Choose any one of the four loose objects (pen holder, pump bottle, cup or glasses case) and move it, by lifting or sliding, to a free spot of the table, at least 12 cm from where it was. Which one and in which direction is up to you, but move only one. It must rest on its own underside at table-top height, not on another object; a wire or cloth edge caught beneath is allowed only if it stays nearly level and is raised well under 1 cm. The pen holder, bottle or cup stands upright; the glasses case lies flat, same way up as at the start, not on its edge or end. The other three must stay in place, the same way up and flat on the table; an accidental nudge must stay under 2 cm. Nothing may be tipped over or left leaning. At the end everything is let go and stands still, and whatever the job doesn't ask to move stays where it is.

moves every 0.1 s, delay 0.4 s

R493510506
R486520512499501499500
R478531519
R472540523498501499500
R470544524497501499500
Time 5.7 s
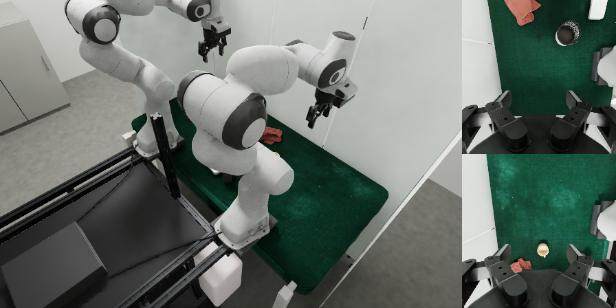C549 R581685452500600501427501432085e495601370 L479684562501600502424502435085e390602482

R477534518
R478534517498502499500
R478535518
R475540521498502499500
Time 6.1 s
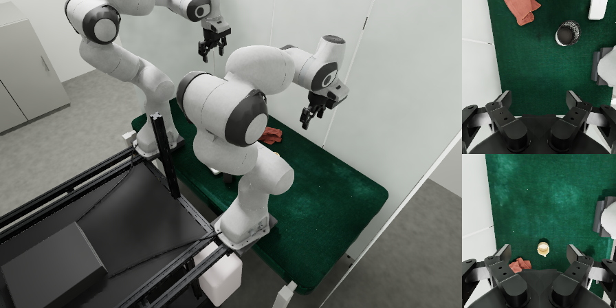C549 R578690456501600501427501432085e495601370 L479684562501600502424502435085e390602482

R479533516
R478535517
R478537518498502500500
R476542520498503499500
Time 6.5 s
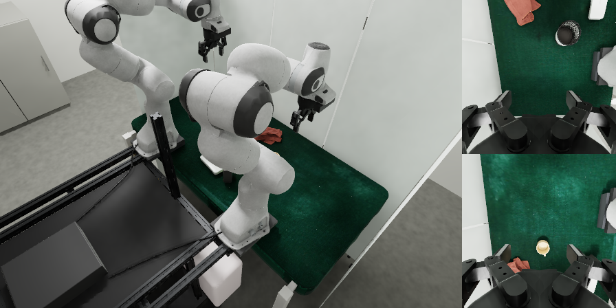C549 R571700462503600498427501432085e498599374 L479684562501600502424502435085e390602482

R479535515
R479537515
R479539515498502500500
R477544517
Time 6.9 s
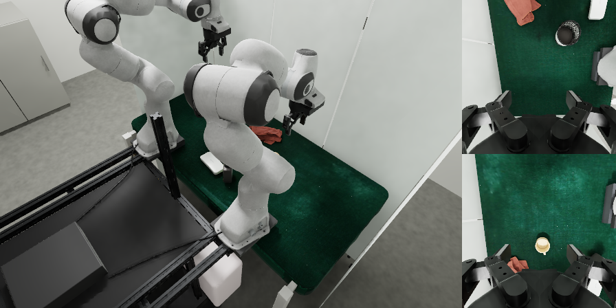C549 R566708466504600497427501432085e501597378 L479684562501600502424502435085e390602482

R480536513
R480539512498502500500
R482542512498502500500
R481547513497502499500
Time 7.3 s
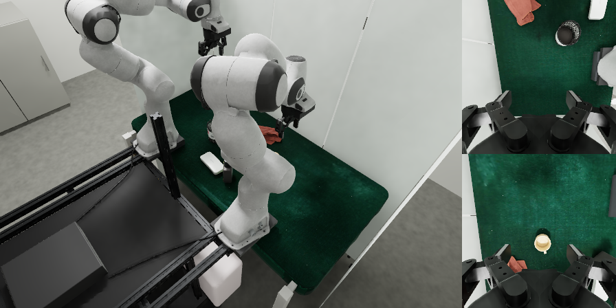C549 R560718471506600495426501433085e505595386 L479684562501600502424502435085e390602482

R486539509497501499500
R488540507497501500500
R492537507
R494535508498502500500
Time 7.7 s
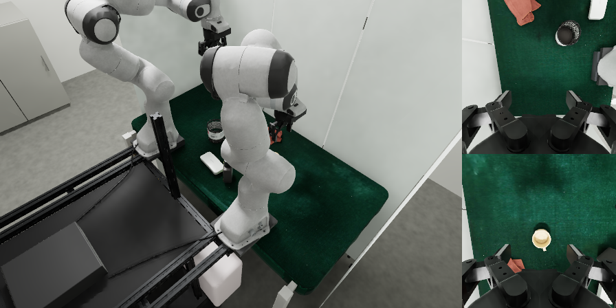C549 R555728475507600494425501434085e511593394 L479684562501600502424502435085e390602482

R494533508
R495524507
R497522506
R498519505499501500500
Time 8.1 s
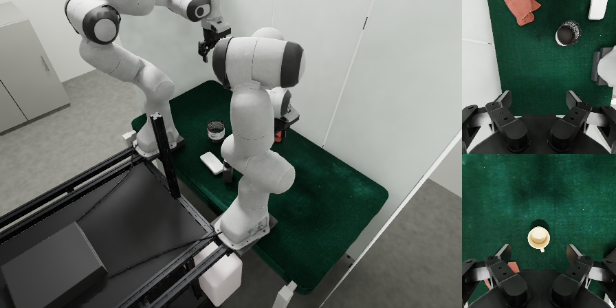C549 R551738476508599491425501434085e517593404 L479684562501600502424502435085e390602482

R499518504
R498517503
R497516503
R498516503
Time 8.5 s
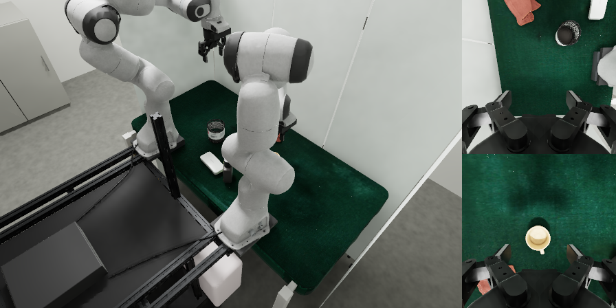C549 R550744477508599490424500435085e524594411 L479684562501600502424502435085e390602482

R498516503
R499514503
R500511502
R500508502
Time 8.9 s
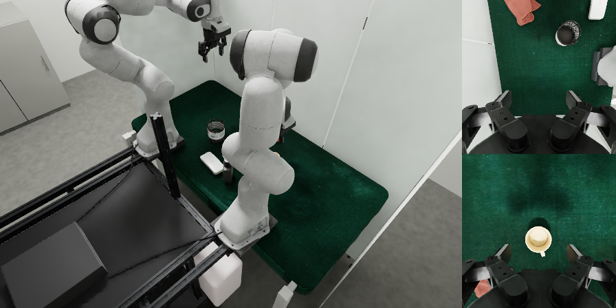C549 R550747478509599490424500435085e527595414 L479684562501600502424502435085e390602482

R501506502
R501505502
R501505501
R500505501
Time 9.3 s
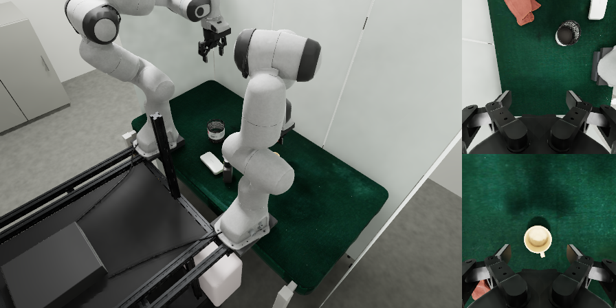C549 R550750478509599489424500435085e530596416 L479684562501600502424502435085e390602482

R500504501
R499503501
hold
hold
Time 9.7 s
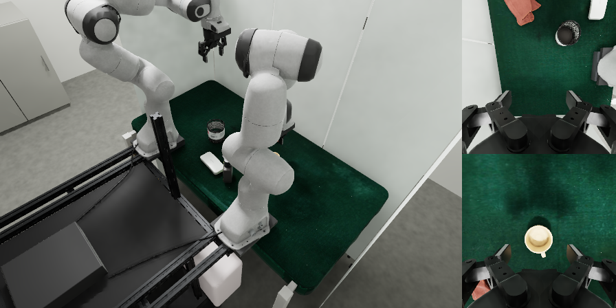C549 R550750478509599490424500435085e531596417 L479684562501600502424502435085e390602482

hold
hold
hold
hold
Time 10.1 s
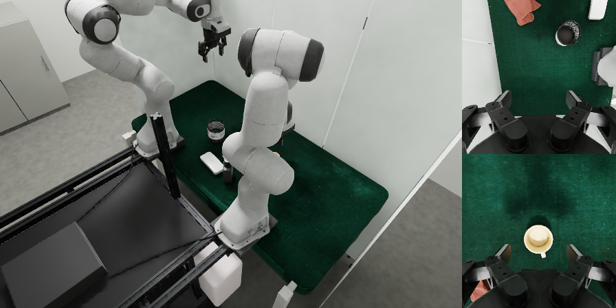C549 R550752478508599489424499436085e532597418 L479684562501600502424502435085e390602482

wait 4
R502511498
R504523497
R504535496
R501543495
R499540498498501503500
R497534501498501502500
R497524504
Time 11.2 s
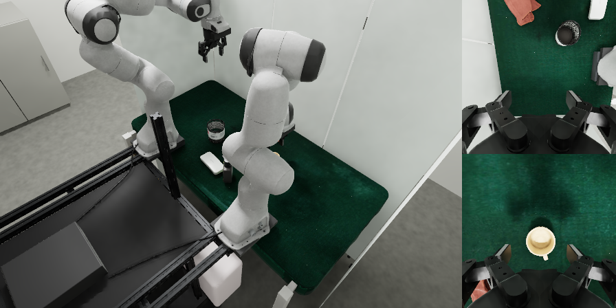C549 R552753478511599490424502435085e534598420 L479684562501600502424502435085e390602482

R498515505
R498509505
R499505504
R500504504500500500460
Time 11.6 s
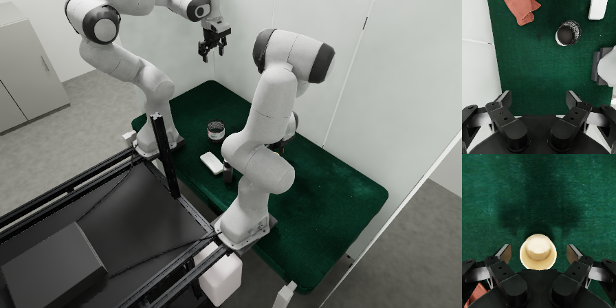C549 R552762475509599489424500435085e542602427 L479684562501600502424502435085e390602482

R499504503500500500460
R499504503500500500460
R499504502500500501460
R499503502500500501460
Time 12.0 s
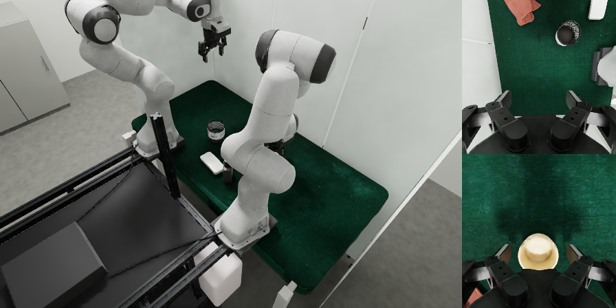C549 R552765476509599489424500435083e544604430 L479684562501600502424502435085e390602482

R499502501500500501460
R499502501500500501460
R499502501500500501460
R499495501
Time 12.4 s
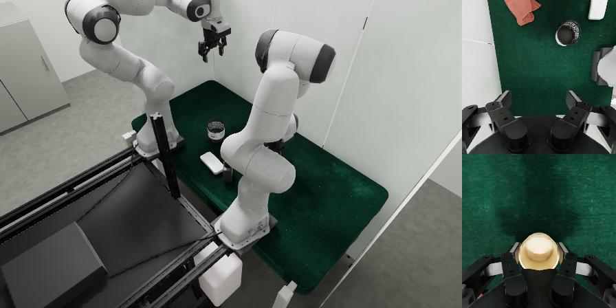C549 R552766477509599489424500435055e544605431 L479684562501600502424502435085e390602482

R499487501
R504474499
R510460496
R513462492
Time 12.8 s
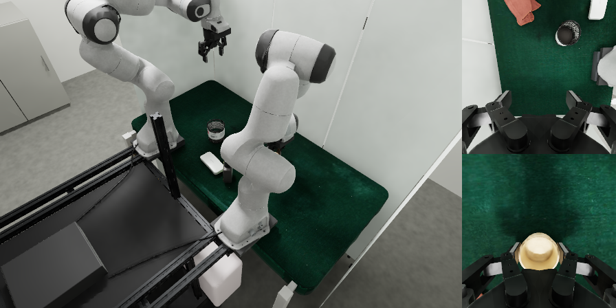C549 R552766477509599489424500436055e544605430 L479684562501600502424502435085e390602482

R512469487499498497490
R507479482498498496490
R503487481497498497490
R501490483497498498490
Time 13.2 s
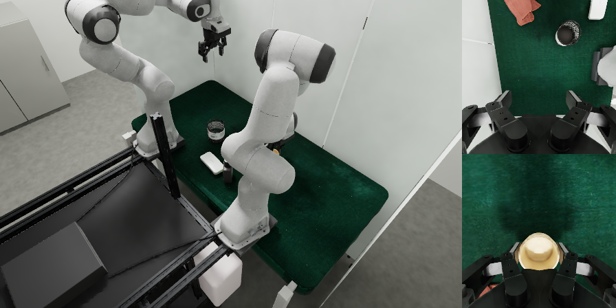C549 R552762480505599490422498437055e543604429 L479684562501600502424502435085e390602482

R502491485497499498490
R503491488
R504491493
R503493497
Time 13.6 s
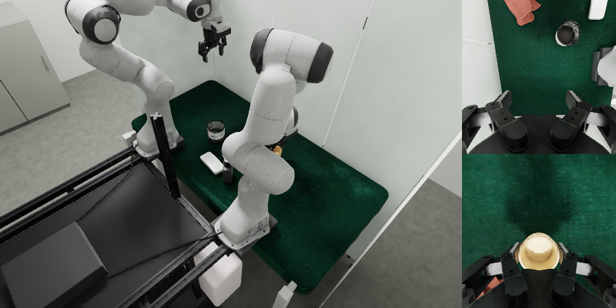C549 R554758479507599491423500436055e540601424 L479684562501600502424502435085e390602482

R502496499
hold
R499502501
R499503502
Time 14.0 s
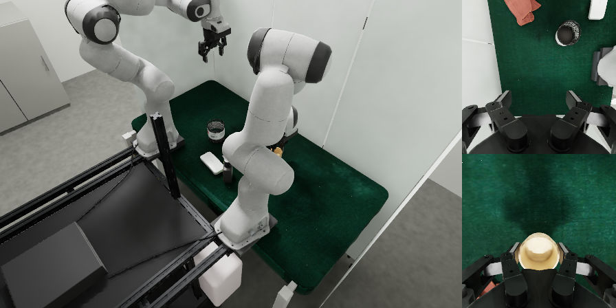C549 R554756476508599489423499436055e538599422 L479684562501600502424502435085e390602482

R499503502
R499503502
R499503502
R499503502
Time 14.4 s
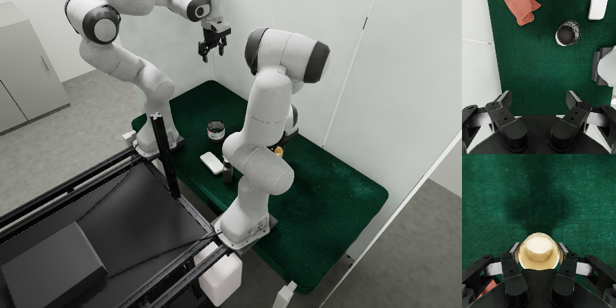C549 R554755475510599489423500436055e536598420 L479684562501600502424502435085e390602482

R499503502
R499502502
R500502503
R500501503
R501500503
R515498498
R529497493
R529497492
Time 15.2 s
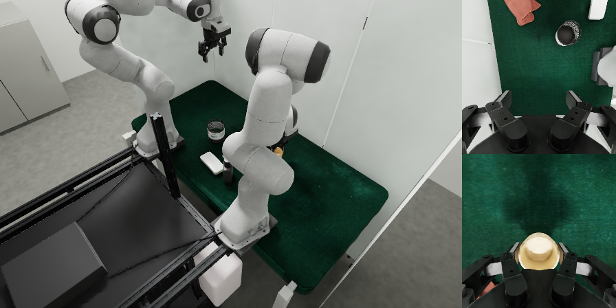C549 R554756475509599488423499436055e537599421 L479684562501600502424502435085e390602482

R536497488
R539496486
R543496485
R535496488
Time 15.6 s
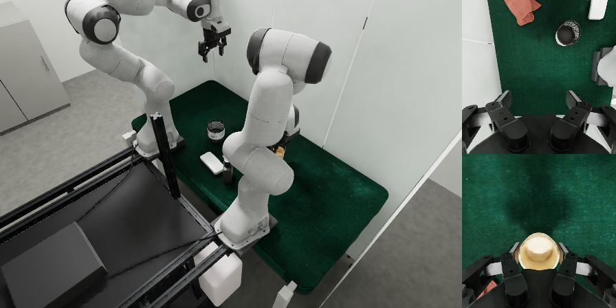C549 R557756475509599489423500436055e538599420 L479684562501600502424502435085e390602482

R536498488
R537501488
R540504487
R535505489
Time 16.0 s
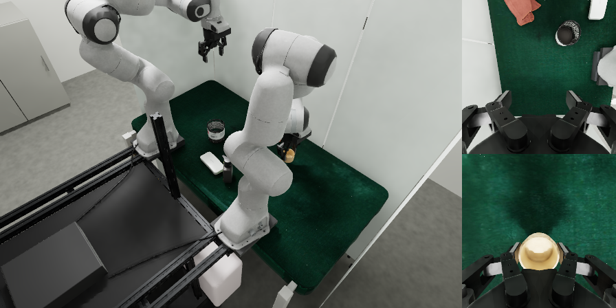C549 R569755471509599488423499437055e541599419 L479684562501600502424502435085e390602482

R529512492
R521517495
R516520497
R513520498
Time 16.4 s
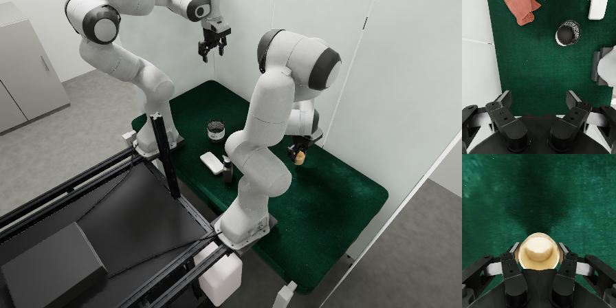C549 R580755467509599488422499437055e544599417 L479684562501600502424502435085e390602482

R511517500
R507514502
R504512503
R502511503
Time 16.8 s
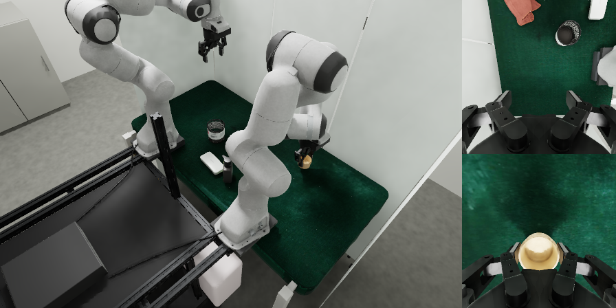C549 R586759465508599488423499436055e549602419 L479684562501600502424502435085e390602482

R501510503
R501510504
R501508504
R501506504
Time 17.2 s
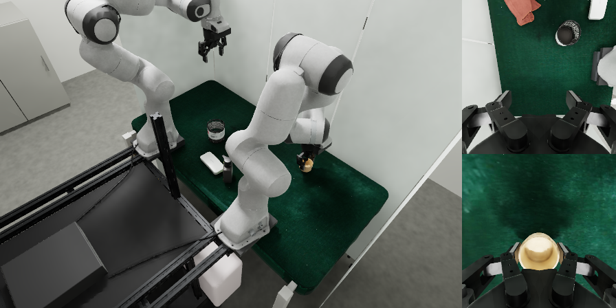C549 R588763464508599488424498436055e554605421 L479684562501600502424502435085e390602482

R500503504
R500501504
R500501503
R500501503
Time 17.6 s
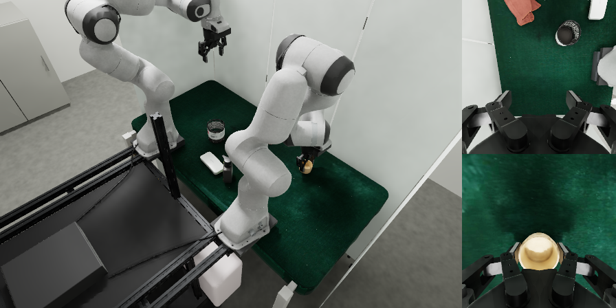C549 R589765464508599488424498436055e556606423 L479684562501600502424502435085e390602482

R500501503
R500501503
R500501502
hold
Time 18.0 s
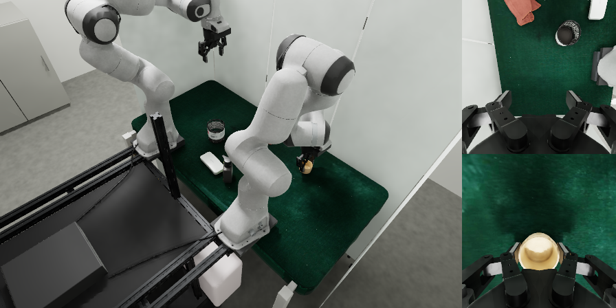C549 R589766464508599488424498436055e556607423 L479684562501600502424502435085e390602482

R500500501500500500530
R499499501500500500530
R499499501500500500530
R499498500500500500523
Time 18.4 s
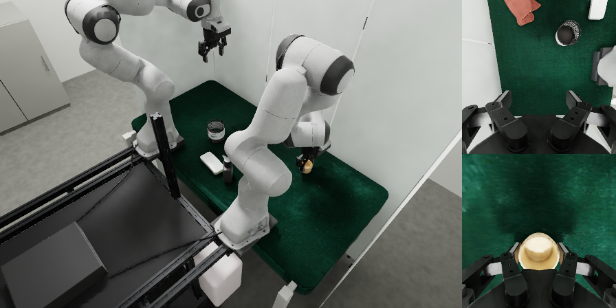C549 R589766465509599489423500436055e556607424 L479684562501600502424502435085e390602482

R499490500500500500514
R499482501500500500505
R497465502
R496449502
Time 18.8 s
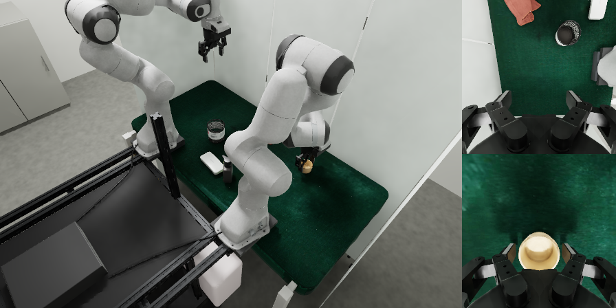C549 R589766465509599489423500436076e556607424 L479684562501600502424502435085e390602482

R496437498
R494430493498498499500
R493446487498497499500
R493464482497497500500
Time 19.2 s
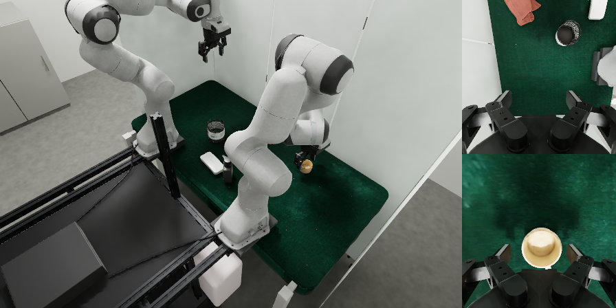C549 R588764468508599490422500437085e554605423 L479684562501600502424502435085e390602482

R493481480497498500500
R493492480497499501500
R494496482497499502500
R495496484498499502500
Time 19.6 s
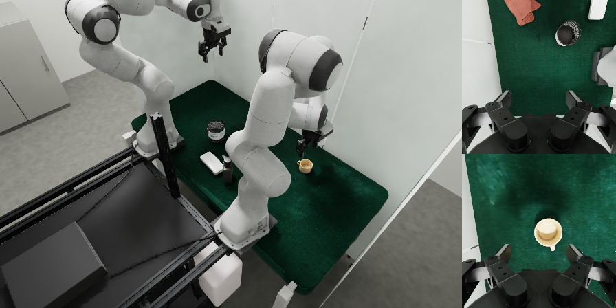C549 R589748472509599491423502437085e543599416 L479684562501600502424502435085e390602482

R496494488
R498493492
R498494496
R499496499
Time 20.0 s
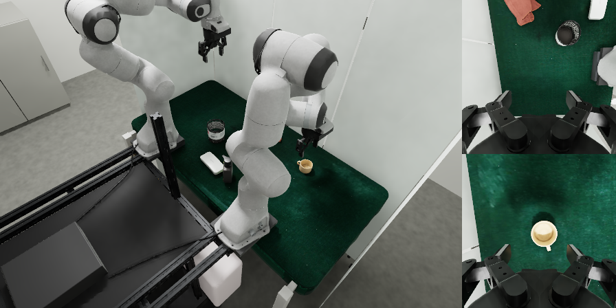C549 R587747470509599490423501437085e540597414 L479684562501600502424502435085e390602482

hold
hold
R500503501
R500503501
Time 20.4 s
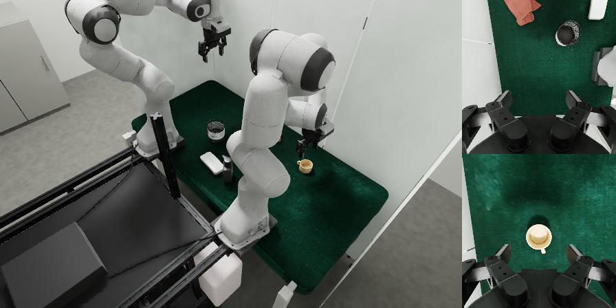C549 R587745467508599489423500436085e537596412 L479684562501600502424502435085e390602482

R500503502
R501503502
R501503502
R501503502
R501502502
R501502502
R502501502
R502500503
R502500503
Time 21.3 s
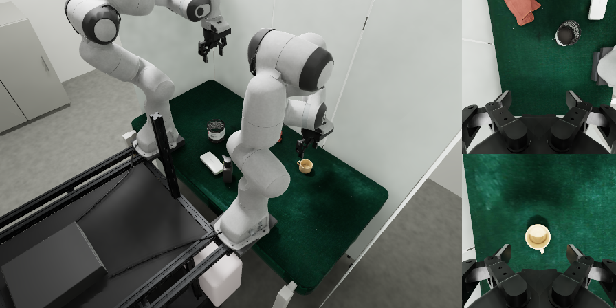C549 R586745467509599489423500436085e536596411 L479684562501600502424502435085e390602482

R502500502
hold
hold
hold
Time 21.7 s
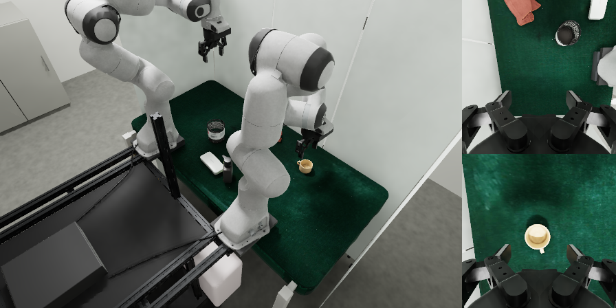C549 R586745467508599489423499436085e537596412 L479684562501600502424502435085e390602482

hold
hold
hold
hold
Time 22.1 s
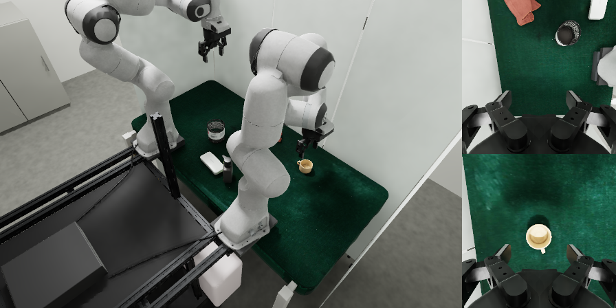C549 R587745467508599489423499436085e537596412 L479684562501600502424502435085e390602482

hold
hold
hold
hold
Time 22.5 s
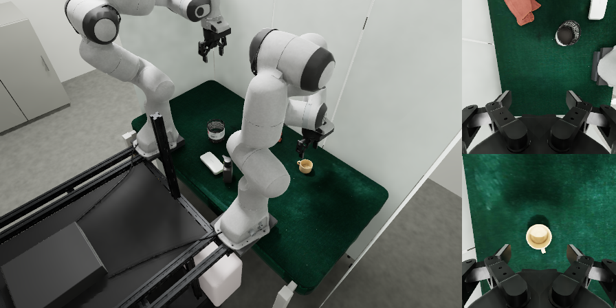C549 R587745467508599489423500436085e537596412 L479684562501600502424502435085e390602482

hold
hold
hold
hold
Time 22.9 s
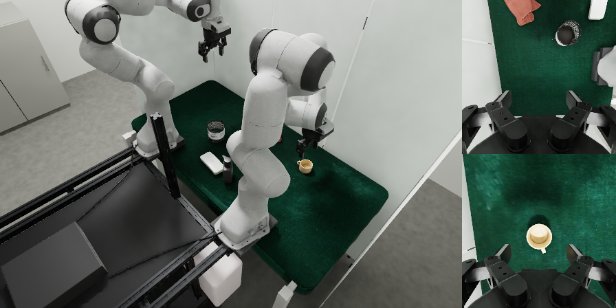C549 R587745467508599489423500436085e537596412 L479684562501600502424502435085e390602482

done
